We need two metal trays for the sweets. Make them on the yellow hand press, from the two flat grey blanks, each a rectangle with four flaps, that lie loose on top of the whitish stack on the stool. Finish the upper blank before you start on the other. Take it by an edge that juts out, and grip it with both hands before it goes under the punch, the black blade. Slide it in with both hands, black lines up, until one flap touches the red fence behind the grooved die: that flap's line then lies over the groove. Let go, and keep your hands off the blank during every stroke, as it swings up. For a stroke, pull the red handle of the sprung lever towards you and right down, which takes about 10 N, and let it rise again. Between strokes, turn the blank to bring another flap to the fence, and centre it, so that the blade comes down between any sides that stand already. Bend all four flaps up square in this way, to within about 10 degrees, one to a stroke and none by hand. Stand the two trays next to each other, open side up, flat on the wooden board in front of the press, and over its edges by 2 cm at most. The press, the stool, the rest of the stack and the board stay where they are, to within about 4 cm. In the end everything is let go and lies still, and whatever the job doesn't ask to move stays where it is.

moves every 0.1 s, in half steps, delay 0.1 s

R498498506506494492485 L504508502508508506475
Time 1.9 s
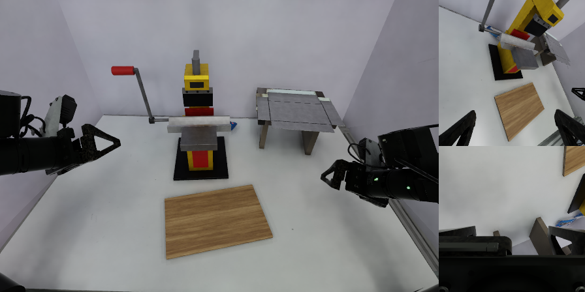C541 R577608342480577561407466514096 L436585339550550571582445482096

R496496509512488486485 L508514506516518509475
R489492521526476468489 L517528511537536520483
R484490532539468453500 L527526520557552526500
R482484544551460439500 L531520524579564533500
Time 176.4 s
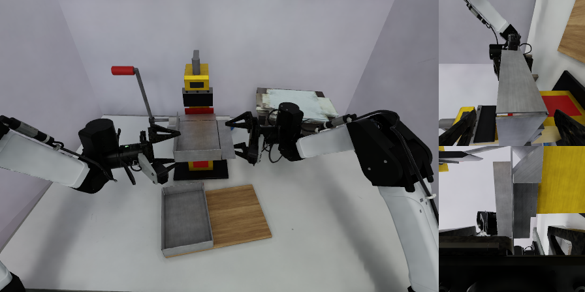C541 R506607376400498494498600499095 L475598364595508529495599491095

hold
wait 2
R508492501 L486500507
R516484502 L474500511
R539482501498502499500 L445500523
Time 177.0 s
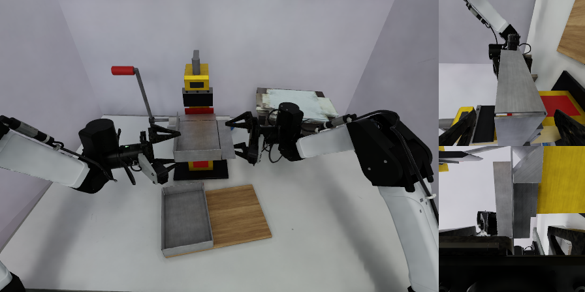C541 R506607376400498494498600499095 L475598364595508529495599490095

R561478499 L421498530
R573474474498512499500 L404482538497502501500
R575454451502520501500 L401466541496502500500
R555430408507538503500 L407430548491502501500
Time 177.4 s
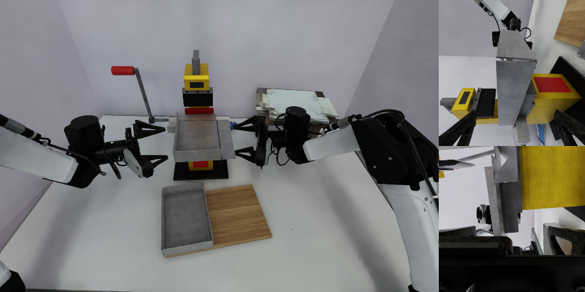C541 R512611377400499497500600493095 L463599369594509533495599489095

R536412387514552504500 L411394552488500502500
R511412379514568502500 L412372556482496501500
R492414384513576501500 L412372556475494503500
R470424410510586502500 L411390558461490501500
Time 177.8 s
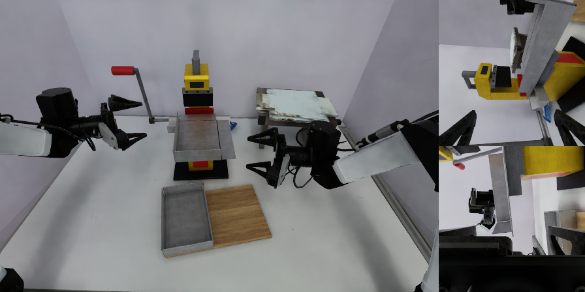C541 R520605355402503519502600492095 L446582381592510538495599486095

R466438436506594500500 L409408562451486499500
R454456466504600502500 L410430565441482497500
R450476486498606499500 L412454572436480493500
R440496508496610498500 L439496570437482491500
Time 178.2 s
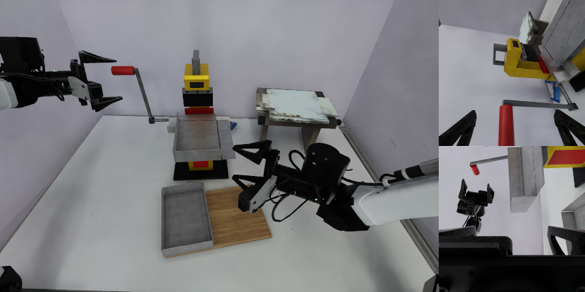C541 R506597337413502549501600497095 L431560393588515545496597476095

R429500525496614498500 L464524565439484490500
R411504543500614500500 L508542553454490492500
R407512548502610501500 L537542548466492494500
R415518554502602501500 L547534537480496496500
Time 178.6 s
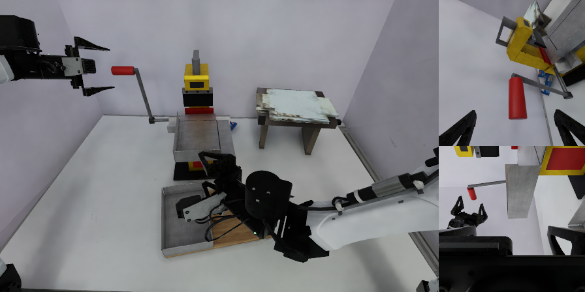C541 R488598335436504577503600497095 L424560402585521547501591458095

R424522553503592499500 L550522531488498497500
R448516541503574499500 L529508525494498498500
R466512529503558499500 L510498524
R495506513501538498500 L498494521
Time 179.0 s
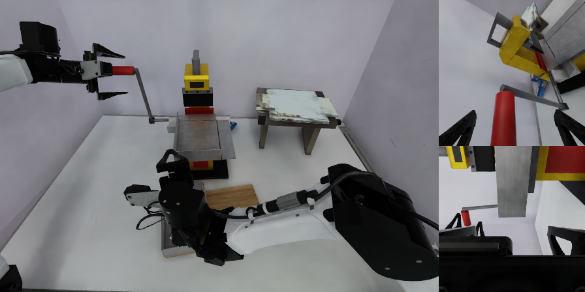C541 R467603343475501597502600499095 L432565405586525545502586449095

R507496505501524498500 L499494519
R512492496498514499500 L499496519
R507486494499508502500 L499496519
R502486494 L498498514
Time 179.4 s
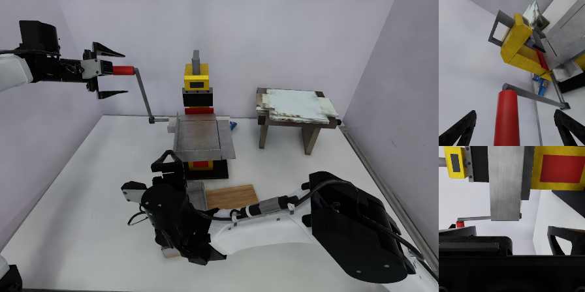C541 R467605346486501599505600499095 L432565406585525546502586449095

R500482494 L499500508
R498482495
R498486495
R499488497
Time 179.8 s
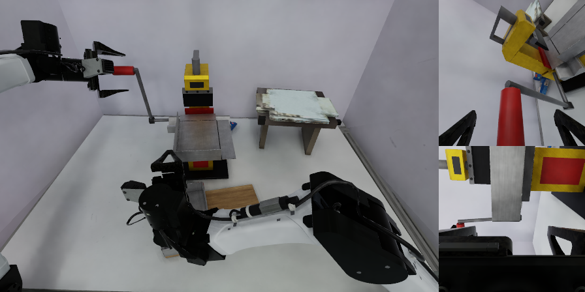C541 R467604345488501599504600499095 L432565408585524547503586449095

R500492500
R502494501
R502492501
R502492501
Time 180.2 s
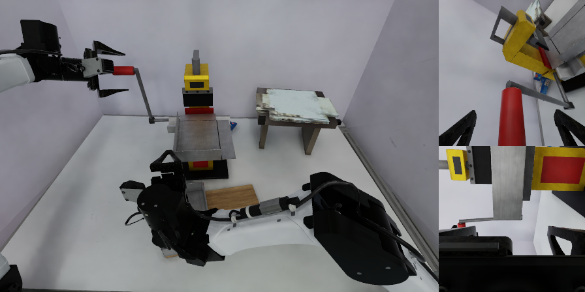C541 R467604345488502599503600499095 L432565408585524547503586449095

R502492501
R502494501
R502494501
R502494501
R502494501
R502494501
R500494500 L500502500500500500460
R500494500 L500502500500500500460
R500494500 L500502500500500500460
R500494500 L500502500500500500460
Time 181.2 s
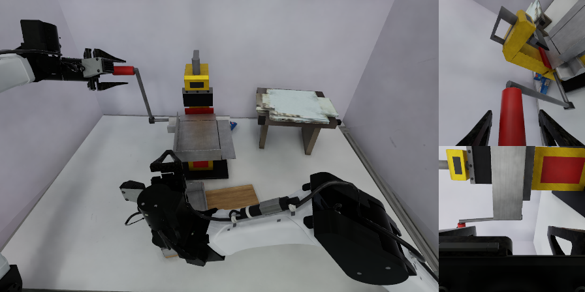C541 R467604345488502599503600499095 L432564408585524547503586449054

R500494500 L500502500500500500460
R500494500 L500502500500500500466
R500496500 L501506498496500500476
L501506498497500501476
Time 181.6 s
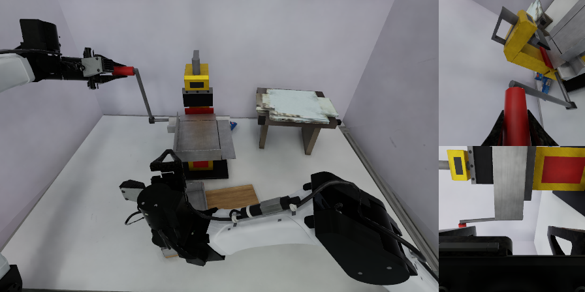C541 R467604345488501599503600499095 L432564408585524547503587451025

L501506498497500501476
L503510477
L503516456
L506530422
L507542395494500500490
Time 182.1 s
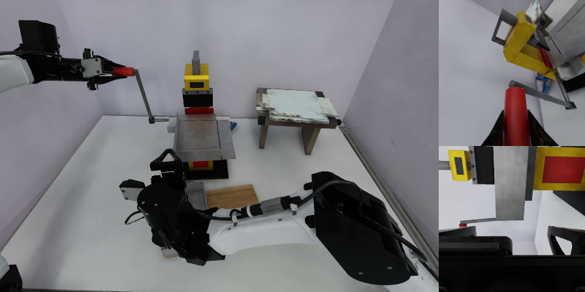C541 R467603345488501599503600499095 L432564406585523547503587452025

L507550390
L507554399
L505558409
L506562412
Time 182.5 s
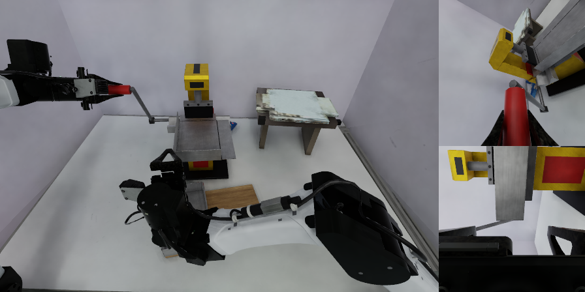C541 R467603345488501599503600499095 L433571390585524547503586449025

L506576412
L506586407
L508620391490504498490
L507640388484504498490
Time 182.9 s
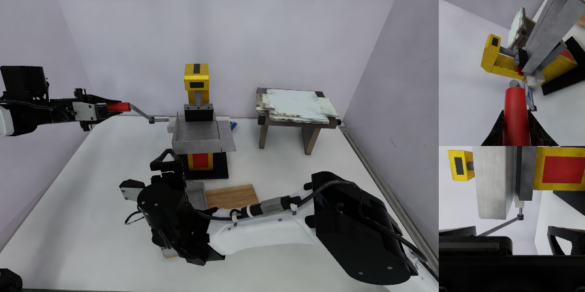C541 R467603345488501599503600499095 L433577382584522550503590457025

L506654403484506498490
L506664414482506497490
L506662433484506496490
L504672443480506496490
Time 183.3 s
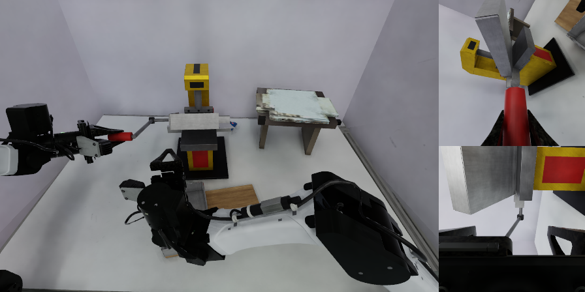C541 R467603345488501599503600499095 L434595370583521552503591459025

L503670456476506496490
L502658468476504496490
L502614475479502498490
L498614473467494501490
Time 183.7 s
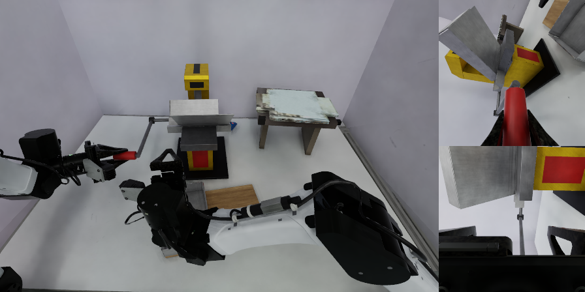C541 R467603345488501599503600499095 L435607367587514547502595467025

L495610474456490501490
L495610474449488503490
L495612474445488501490
L496612472443488502490
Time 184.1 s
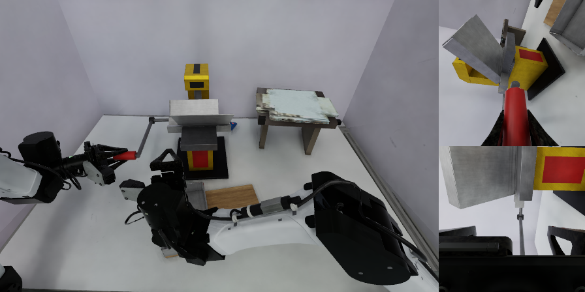C541 R467603345488501599503600499095 L435607367588511547502597475025

L496612472443488502490
L495612474443486502490
L495614474443486502490
L495614474441486502490
L495614474443486502490
L495614474443486502490
L495614474443486502490
L495614474443486502490
L495614474443486502490
L500500500500500500490
hold
L500506500
L503512499494500500490
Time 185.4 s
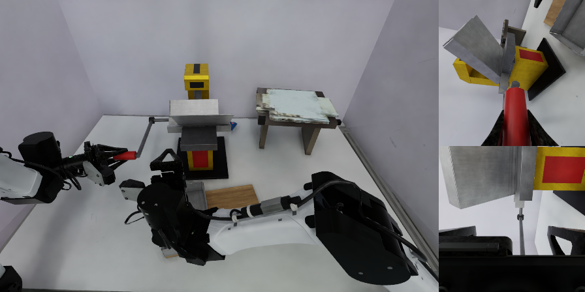C541 R467603345488501599503600499095 L435607367588510546502597476025

L503512499494500500490
L502506490462492502490
L499500480432484502490
L499452493435486501490
L498412506452488502490
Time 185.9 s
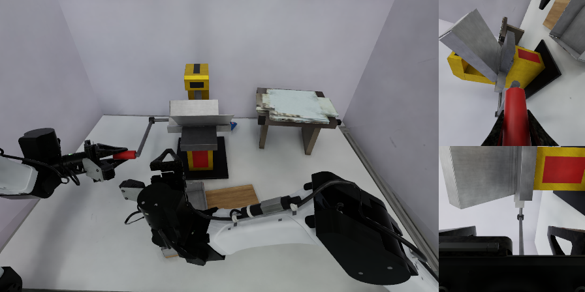C541 R467603345488501599503600499095 L435605368586517547502593463025

L496398524468494500490
L495404537474496500490
L495408554478498500490
L494406571483500499490
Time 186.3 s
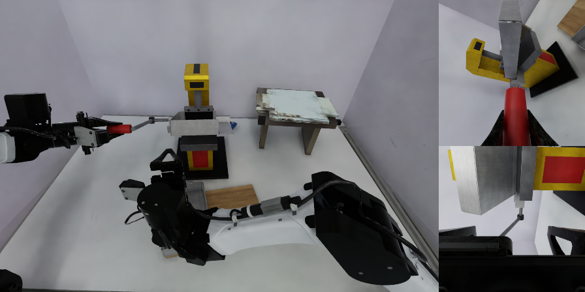C541 R467603345488501599503600499095 L434587374584522549503589454025

L494416586485500500490
L495428595486502498490
L496450594486502498490
L496464594487502499490
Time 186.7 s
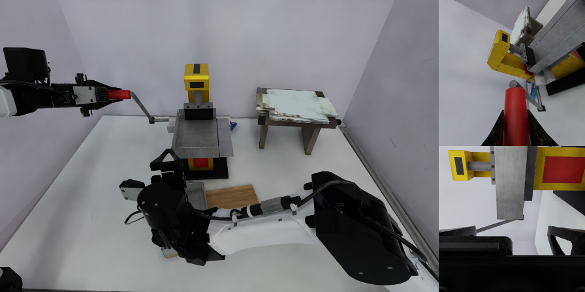C541 R467603345488501599503600499095 L433570391584523549503588453025

L497482581487502499490
L498494568487502499490
R507502514500502500500 L499506543487502499490
R515502526500506500500 L500512526487502499490
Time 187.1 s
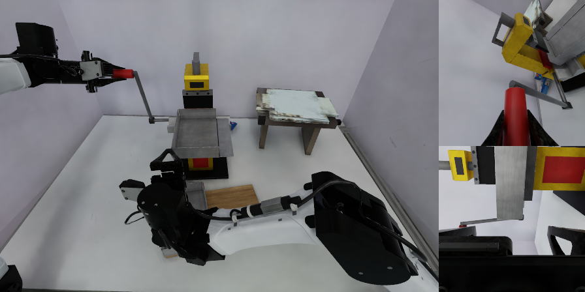C541 R467603345488501599503600499095 L432564406584523549503588452025

R530502547500510500500 L501516507489502500490
R542502565500514500500 L503518499490502498490
R549502575500516500500 L503518497492502499490
R550502573501516498500 L503518497494502500490
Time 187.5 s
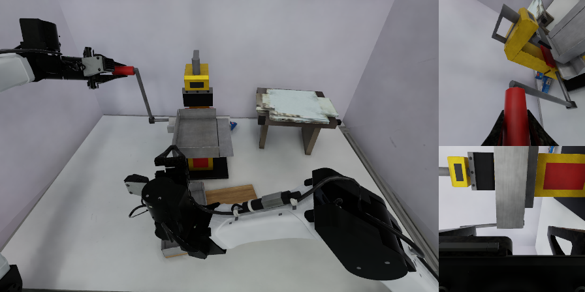C541 R470603350492501600502600499095 L432564408584524548504587450025

R539502553501512498500 L503518497494502500490
R525502534501508498500 L501518498494502500490
R513504516 L501518498494502500490
R508504508 L501518498494502500490
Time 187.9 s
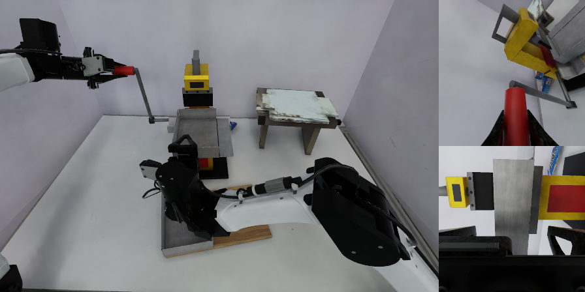C541 R475603359499501600503600499095 L432564408584524548504587450025

R505506504 L503518497494502500490
R505506504 L503516499494502500490
R505506504 L501514498
R505506504 L501514498
R505506504 L501514498
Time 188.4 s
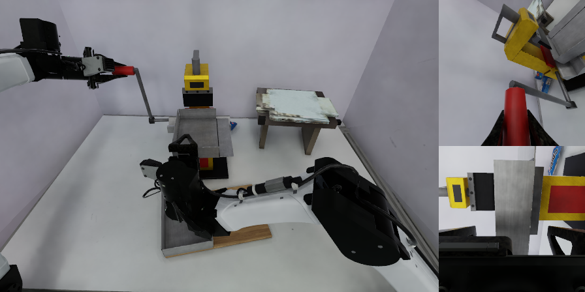C541 R476603359499500600502600500095 L432564408584524548504587450025

R503506503 L501514498
R503506503 L501514498
R503506503 L501514498
R504506502 L501514498
R502506501 L501514498
R501506498 L501514498
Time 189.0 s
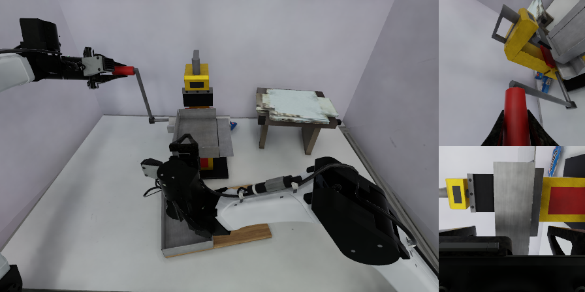C541 R476603359499501600503600499095 L432564408584524548504587450025

L501514498
L500514500
R498502499500500500460 L500514500496502500540
R498502499500500500460 L500514500496502500540
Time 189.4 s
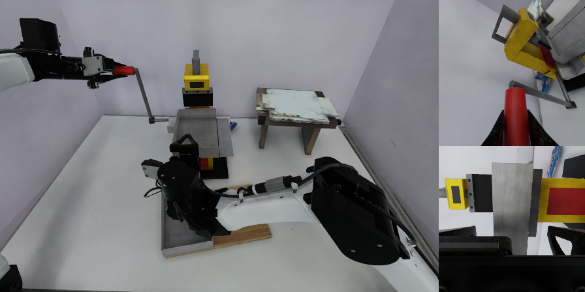C541 R476603359499501600503600499089 L432564408584524548503587450026

R498502499500500500460 L501512498496500500540
R498502499500500500480 L501476498509500499535
R498502499500500500486 L500452494515500500530
L500450494518500499518
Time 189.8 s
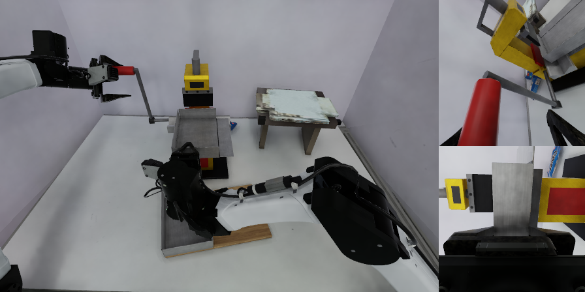C541 R476603359499501600503600499041 L432573409585529544503581441085

L502448496518500499500
L502450496518500499500
L502454496515500500500
R499494497 L493466495511500500500
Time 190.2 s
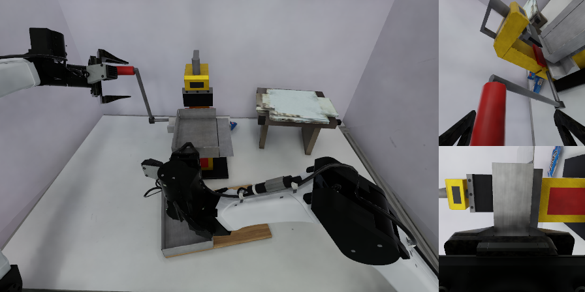C541 R476603359499500600503600500041 L432571408585528545503583444094

R498486495 L486482492
R501472483 L471492486
R503458473499500502500 L455494479
R508444456500500504500 L439494470
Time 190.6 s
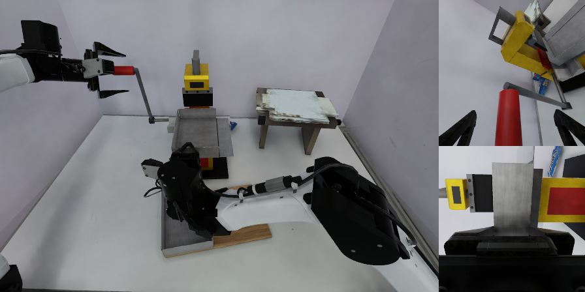C541 R476603359499501600503600500041 L431565407585525547503586449094

R512430436501498507500 L432496465
R519420417504490512500 L450510460498504499500
R526410411506482518500 L471526455502508501500
R537406420507468520500 L505550450508512501500
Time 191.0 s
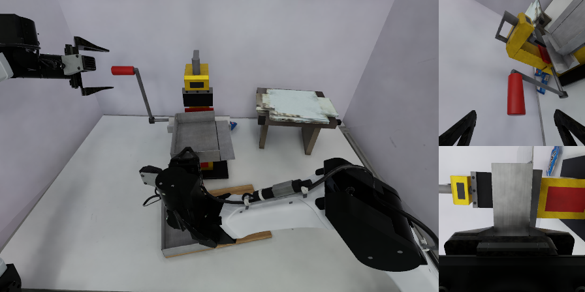C541 R477602351496502600506600498041 L423561402584524548503587452094

R544402431509454525500 L528564449516514502500
R547398450510442528500 L540566450524516504500
R542396461511432531500 L550560452533518505500
R533396477513424531500 L554554453537518505500
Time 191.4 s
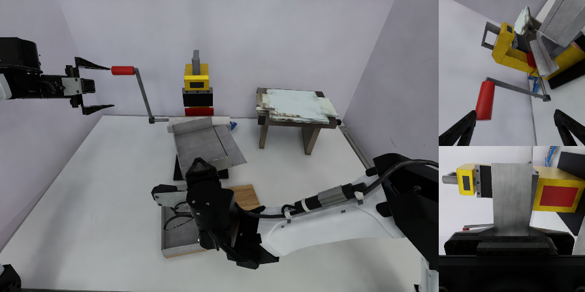C541 R486600340475505597509600497041 L426571393586523545500589454094

R535398495514422530500 L551556450538516503500
R533402505515420528500 L547554450536514502500
R526404504516416528500 L544554451534512501500
R516406504519412527500 L544550451532512500500
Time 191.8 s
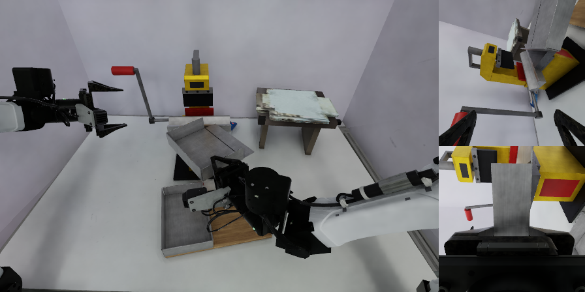C541 R496599341446508584508600496041 L435580383590518540496594467094

R509408504521408528500 L545552449530510500500
R504414506522406524500 L544554447529510499500
R504416506523404523500 L544554447527508498500
R498424514522402520500 L541550452525506497500
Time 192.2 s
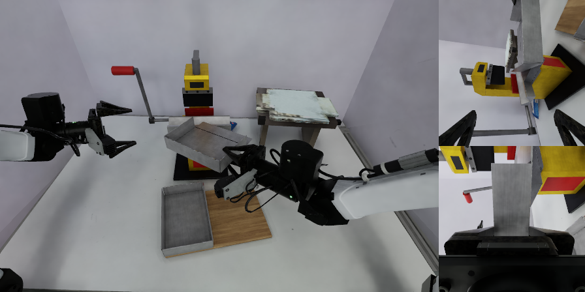C541 R502599348424508564507600495041 L442588374592514536494597478094

R490430528523400518500 L538548455523504497500
R483442536520404515500 L529536471519500497500
R487458536518408510500 L520534484514496497500
R490478518512424507500 L520530508507492499500
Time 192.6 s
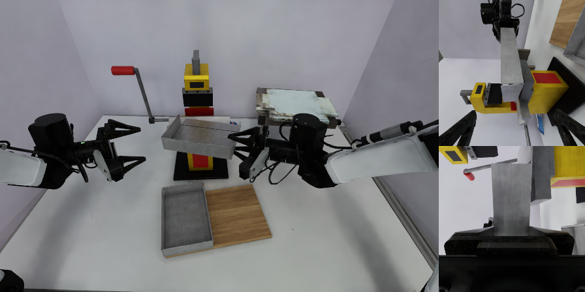C541 R507597360404503528502600496041 L450594361595507529495599491094

R492496503509436504500 L525530523500490500500
R495504487506456502500 L547530539496490500500
R496502483504468502500 L564528548493490501500
R496486483505478504500 L568522556493488501500
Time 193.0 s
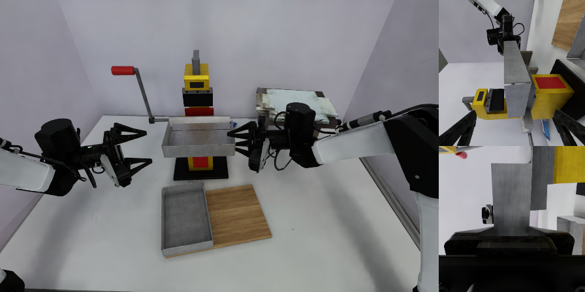C541 R507600364400503503502600497041 L456595360596505528496600496094

R496484488505484504500 L562514560493486501500
R499482493505490504500 L538514555493484501500
R499482497505492504500 L522518550490484502500
R499480497503492503500 L508526544490486502500
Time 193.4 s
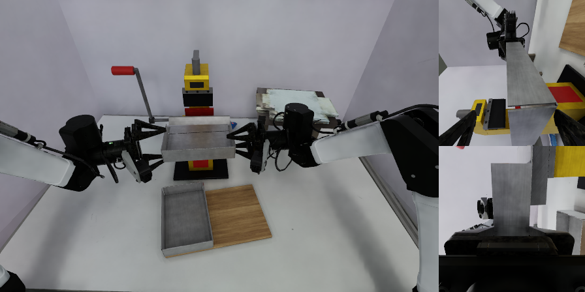C541 R507601363400502498502600497041 L467593363596504527496600498094

R499480497503494503500 L502530538488486504500
R498480499503494503500 L500532532488488504500
R499482502 L499530530488490504500
R500484504 L499530528488490504500
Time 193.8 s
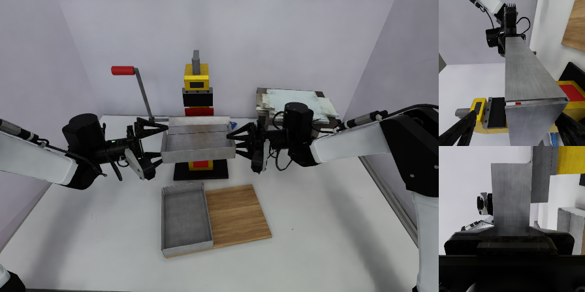C541 R507600362400501495502600498041 L467593365596505529496600497094

R500492504 L499530528490490502500
R500498504 L499526523490492502500
L498518516493494501500
L499506508
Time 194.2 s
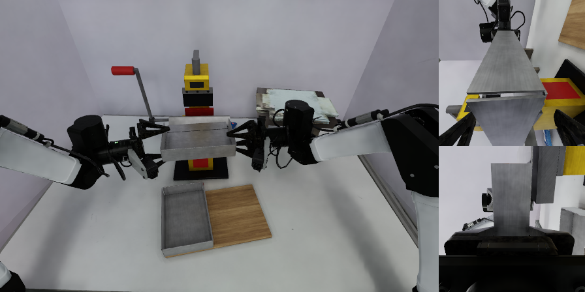C541 R507599362400501494501600498041 L467597368595507532495600493094

L499496502
hold
hold
hold
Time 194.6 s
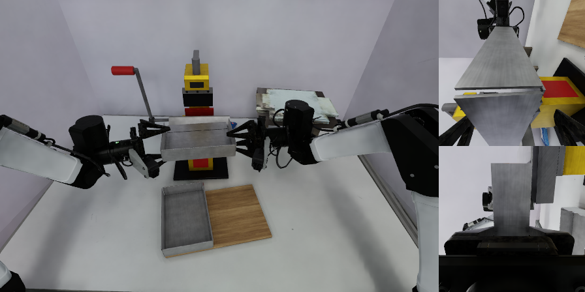C541 R507599362400501494501600498041 L467598369594508533495600492094

hold
hold
hold
hold
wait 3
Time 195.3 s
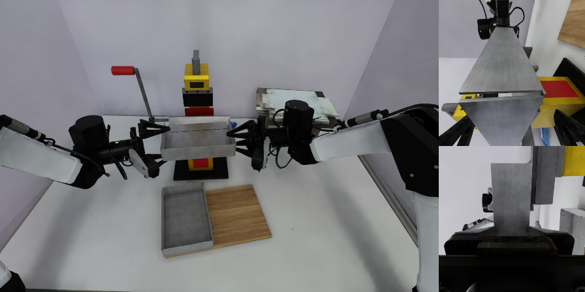C541 R507599363400501495501600498041 L467597369594508533495600492094

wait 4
L500494500500500500460
L500490500500500500460
L500490500500500500460
L500490500500500500481
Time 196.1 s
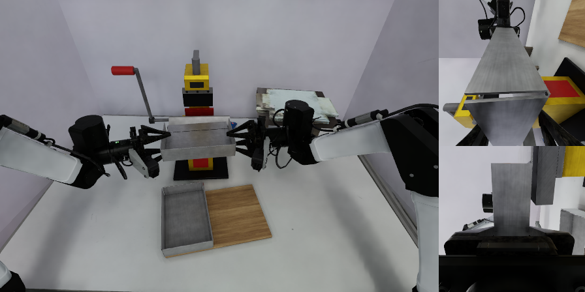C541 R507599363400501495501600498041 L467597369594507533495600492054

R501496498 L500492500499500502487
R501492498 L500496500
R500498506 L498498510
R498504514502502501500 L499498519497502501500
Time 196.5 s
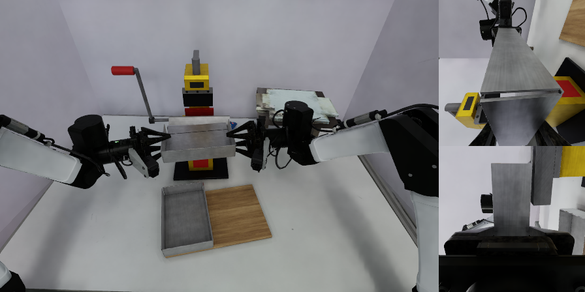C541 R507600363400501495501600497041 L467597369594507533495600493041

R495506533502504501500 L496502542497504501500
R493514549503506499500 L493510558497506501500
R491522559501506498500 L492518572496508500500
R491530563497508497500 L489526573493508501500
